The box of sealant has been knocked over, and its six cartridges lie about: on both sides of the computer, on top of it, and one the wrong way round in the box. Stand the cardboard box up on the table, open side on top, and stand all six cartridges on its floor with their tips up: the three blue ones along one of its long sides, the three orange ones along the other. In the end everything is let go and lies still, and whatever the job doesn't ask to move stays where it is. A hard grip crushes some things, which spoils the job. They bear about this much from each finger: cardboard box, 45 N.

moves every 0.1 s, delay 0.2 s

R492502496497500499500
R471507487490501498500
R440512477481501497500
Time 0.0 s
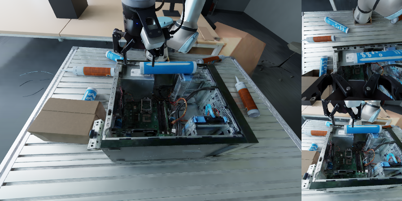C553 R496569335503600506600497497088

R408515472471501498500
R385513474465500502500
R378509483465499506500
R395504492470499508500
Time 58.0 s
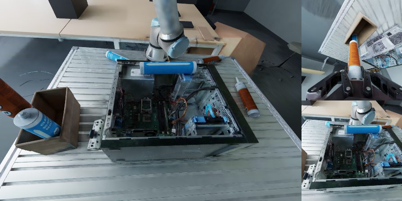C553 R423545290555564447570500572048

hold
hold
hold
hold
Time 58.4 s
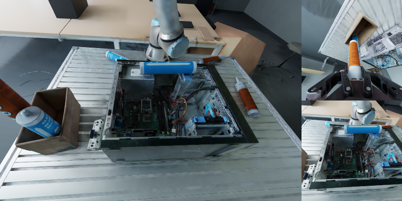C553 R423545290555564447570500572048

hold
hold
R504502497505499505490
R507505494510499510490
R507510493509499510490
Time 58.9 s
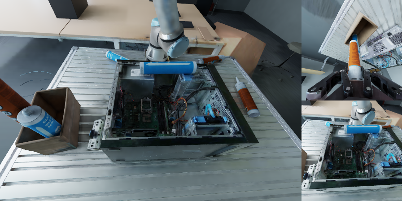C553 R423545290555565447570500572048

R506513494507499509490
R504517495504500506490
R503521497502500503490
R502520498
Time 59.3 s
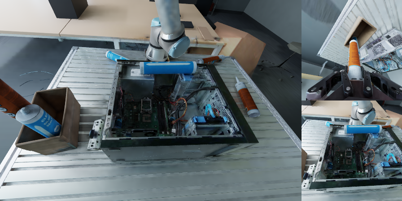C553 R425548288550572453569499572048

R502520498
R501521498
R500523498
R500524498
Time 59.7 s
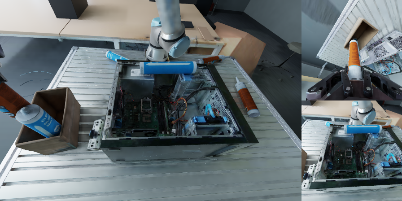C553 R425553288549573453569500572048

R500526498
R500526498
R500521498
R500521498
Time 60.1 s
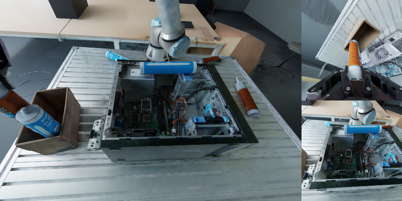C553 R425559287549573453569500572048

R499521498
R499522498
R499524498
R500525498
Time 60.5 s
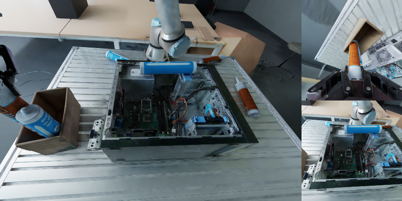C553 R425564287549573453569500572048

R500525498
R500520499
R499520497
R499520496
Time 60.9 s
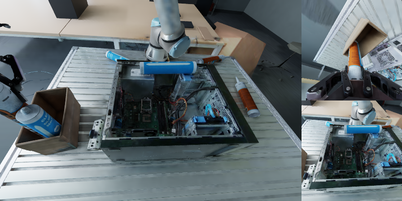C553 R425570287549573453569500572048

R498522494
R498523493
R499523494
R499522496
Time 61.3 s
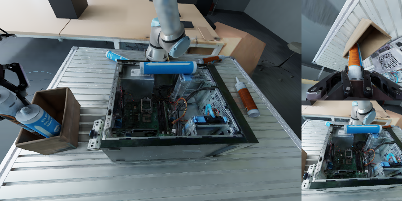C553 R424574286549573453569500572048

R500519497
R500515498
R500511499
R500508499
